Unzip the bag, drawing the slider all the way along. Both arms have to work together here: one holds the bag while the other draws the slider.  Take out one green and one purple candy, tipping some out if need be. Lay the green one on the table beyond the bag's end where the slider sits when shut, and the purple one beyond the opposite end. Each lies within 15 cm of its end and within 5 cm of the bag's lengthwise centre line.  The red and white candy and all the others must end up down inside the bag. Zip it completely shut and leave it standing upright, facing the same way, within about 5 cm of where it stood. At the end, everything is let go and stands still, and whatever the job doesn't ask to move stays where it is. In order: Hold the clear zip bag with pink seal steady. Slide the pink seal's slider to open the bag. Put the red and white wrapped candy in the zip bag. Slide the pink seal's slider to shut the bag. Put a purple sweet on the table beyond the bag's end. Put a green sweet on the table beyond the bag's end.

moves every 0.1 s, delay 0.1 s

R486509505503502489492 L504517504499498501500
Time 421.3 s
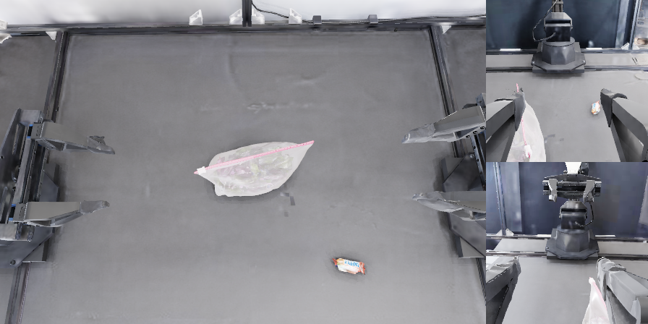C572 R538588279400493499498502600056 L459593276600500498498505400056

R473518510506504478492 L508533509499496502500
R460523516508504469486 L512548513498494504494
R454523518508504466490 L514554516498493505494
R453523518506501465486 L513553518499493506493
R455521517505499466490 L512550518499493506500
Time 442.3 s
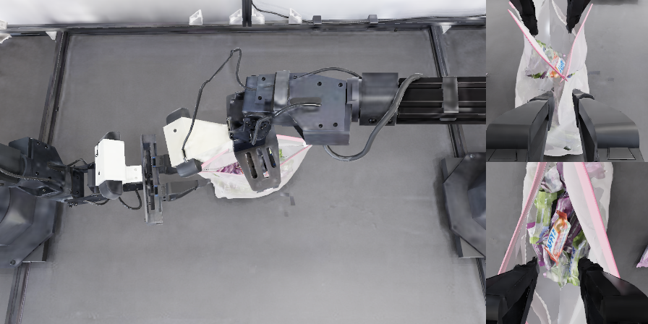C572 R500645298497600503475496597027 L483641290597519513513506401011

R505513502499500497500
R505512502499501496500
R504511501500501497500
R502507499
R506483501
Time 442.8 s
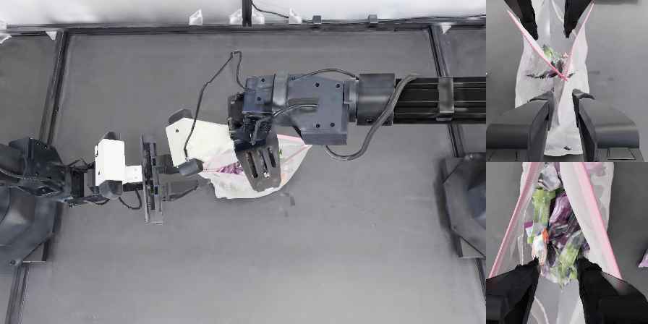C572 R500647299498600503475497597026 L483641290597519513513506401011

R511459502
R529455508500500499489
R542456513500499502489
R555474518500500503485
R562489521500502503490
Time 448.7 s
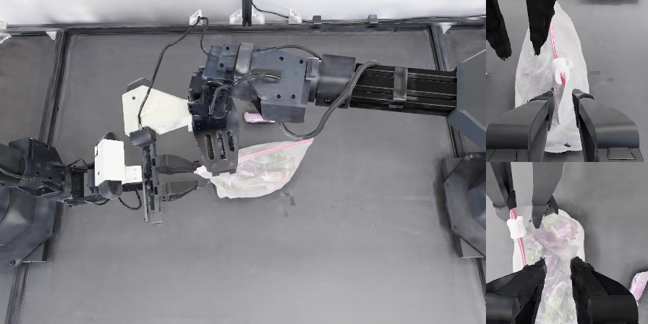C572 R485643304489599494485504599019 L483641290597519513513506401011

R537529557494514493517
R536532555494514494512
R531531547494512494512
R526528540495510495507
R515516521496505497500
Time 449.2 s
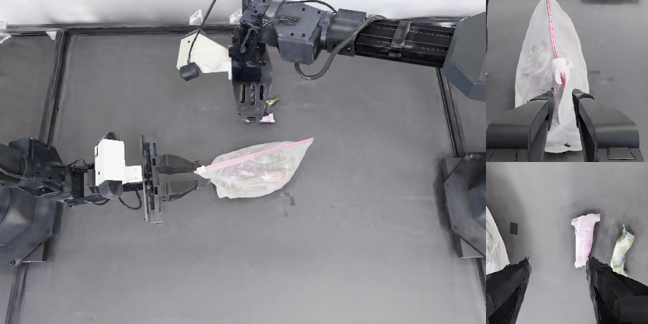C572 R501658328498599487507513599041 L483641290597519513513506401011

R507506507
R502500500
hold
R501498499
R501498499
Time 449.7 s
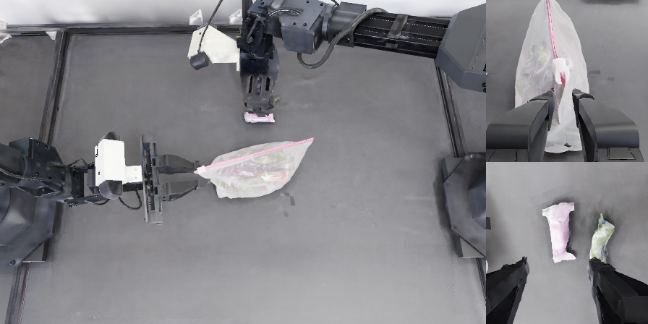C572 R504661331500599485511515598043 L483641290597519513513506401011

hold
hold
R500498501
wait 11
R499511498501498501495
R499523496501495501495
R500529494500496500500
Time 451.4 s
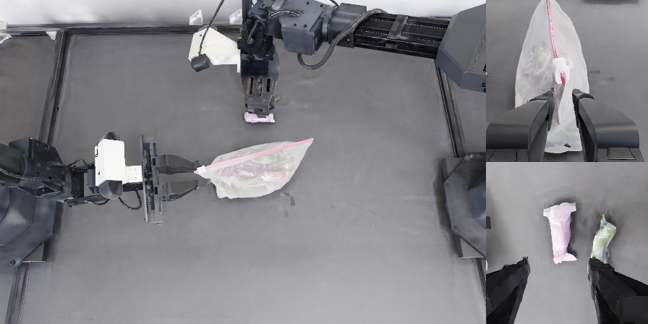C572 R504662331499599485509515598041 L483641290597519513513506401011

R500533492
R501530493
R500524494
R501516495499500499461
R501512495499499499461
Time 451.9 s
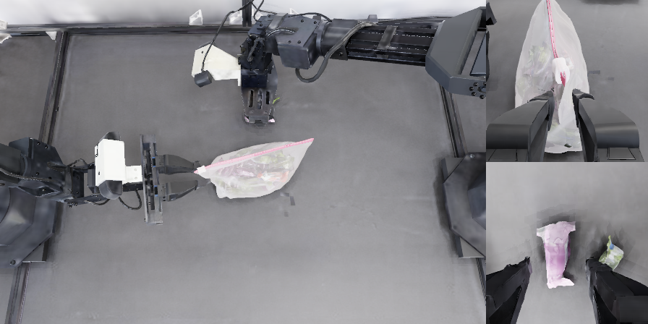C572 R504671330499599486507514599032 L483641290597519513513506401011

R501509496499499499476
R501508496499500499485
R501508496499500498485
R501508496499500498485
R501508496
R501507496
R501507496 L501499500500500500521
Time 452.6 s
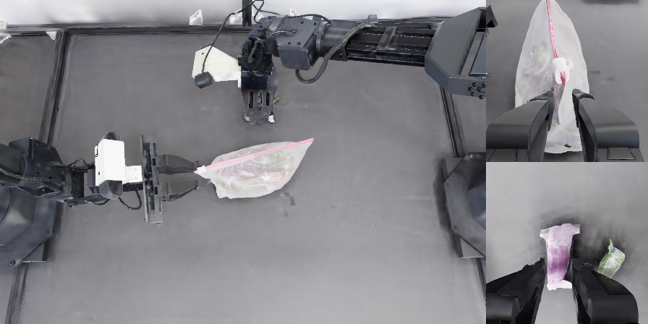C572 R504671330498599486506515599016 L483641290597519513513506401011

R501507496 L500500500500500500521
R501507496 L500500500500500500516
R501507496
R501507496
R501507496
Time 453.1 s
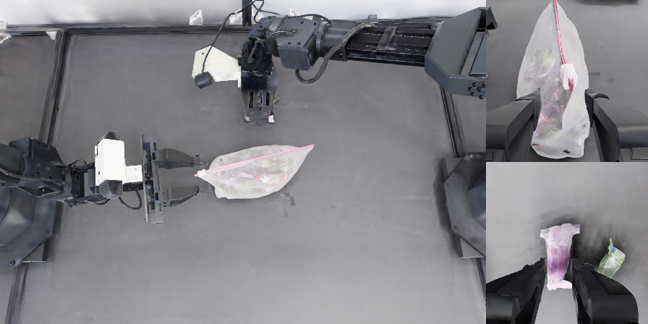C572 R504671330498599486506515599016 L484641290597519513513506401031

R501507496
R501507496
R501507496
R501494497501501502490 L490501497
R501480496502502505490 L480501495
R516465497503507506490 L469499496501498501500
R530452498504510508490 L463497498501497502500
R549455499503514507490 L469492511502495507500
R565468499501517504490 L477489523504493511500
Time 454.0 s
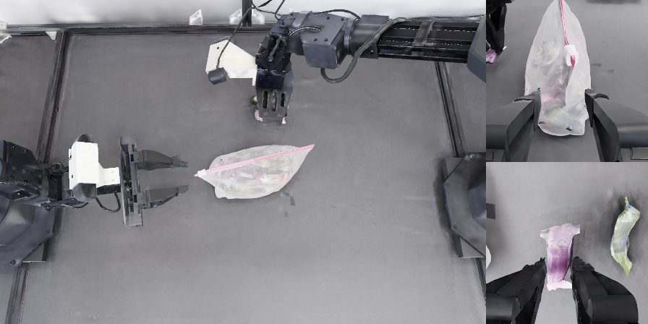C572 R511663326493599488512513598016 L474639289597519516515507401031

R570486488500516500490 L489494536504491516500
R568497475499513498490 L498500542502490519500
R559510461498507496490 L513505548500490521500
R553519454497504495490 L523508552499491524500
R536525465498501496490 L528510551498494525500
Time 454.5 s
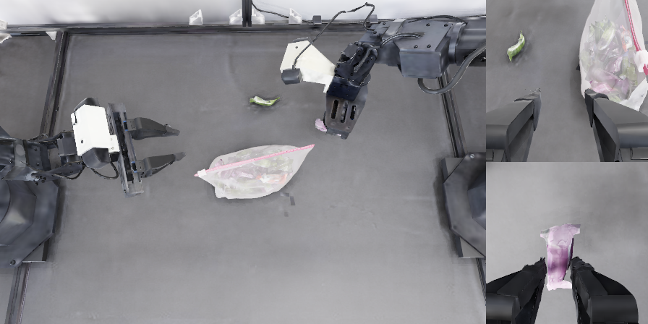C572 R540661316494599487531514594016 L474637305587541528524515404031

R520528478 L528512548495496526500
R509525492 L528511546494499526500
R504523498 L528511545493500526500
R503515499499500499515 L528511541492503524500
R503508500499500499515 L528511539491504523500
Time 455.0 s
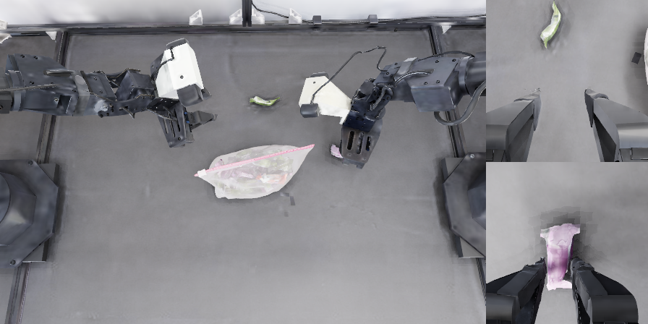C572 R547670309495599486531515594016 L486643323565571527521518404031

R502504500500500499512 L529512531490506521500
R502503501 L529513525490508520500
R503487501 L529514517490510519500
R503470500 L529514512490511518500
R512451496 L525512507492510514505
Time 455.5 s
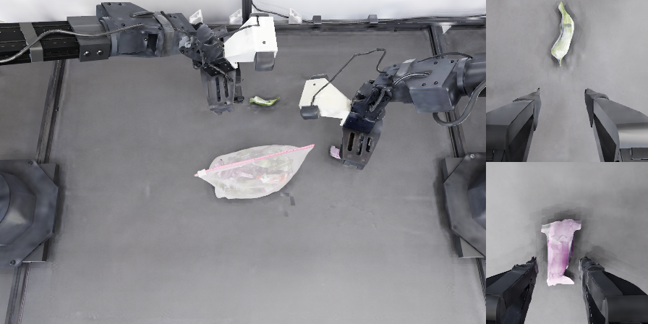C572 R548670308497599485531515594029 L500653335536593507502506400031

R519441494 L522509503494509510505
R515459497 L514502502496506505500
R508481500 L508496501498503501500
R503495502 L505493500
R502498503 L504492500
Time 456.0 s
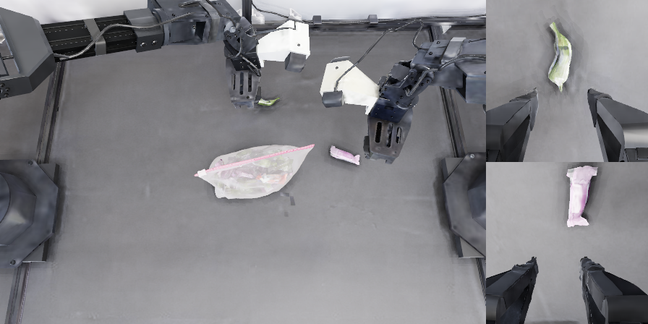C572 R553654305496599486530515594029 L505659336524597497493498400036

R501498503 L503493501
R501498503 L504492501
R501499502 L503494501
L502495500
L501497500
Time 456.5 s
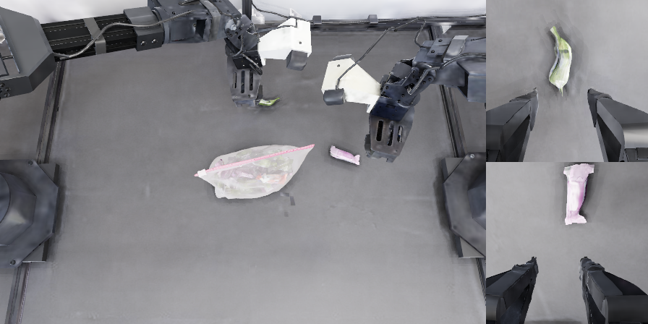C572 R554653306496599486531515594029 L506658336525597496492498400036

L501497500
L500497500
L500497500
L500497501
L500497501
L501497500
L501497500
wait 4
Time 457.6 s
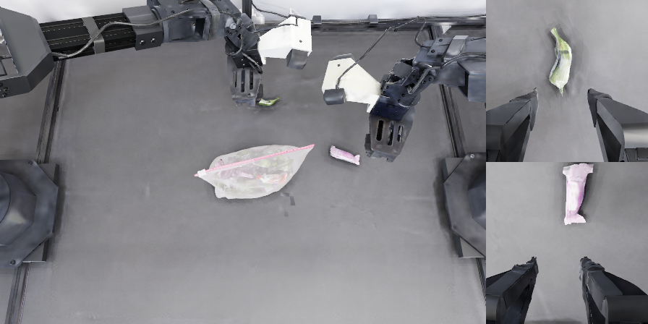C572 R554653306496599486531514594029 L506657336525597496492498400036

hold
L504512500500502500500
L508524500500505501500
L509533499500504501500
L509538497
L507532495
L505525495
